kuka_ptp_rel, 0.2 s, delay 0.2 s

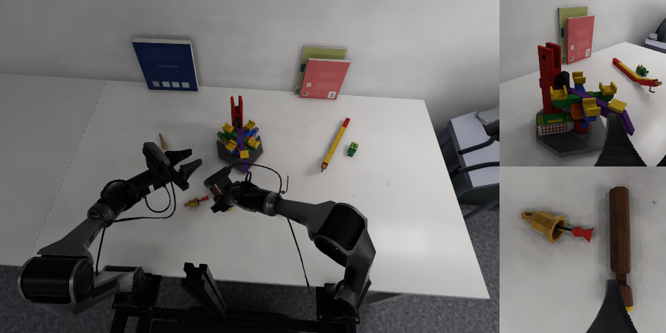R joints 56 108 -68 -20 27 30, 276 57 77, 39 32 -86, 67 -74 2, 48. L joints 2 72 -29 69 -51 -50, 312 146 240, 68 -71 -18, -72 -69 4, 40. Camera -125 -22 948, 51 1 -86, 5 -100 2

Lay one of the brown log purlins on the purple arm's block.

R: PTP_REL {A1 0.03, A2 0.00, A3 0.05, A4 -0.08, A5 -0.01, A6 0.06}
R: GRIP(48.1)
L: GRIP(40.8)
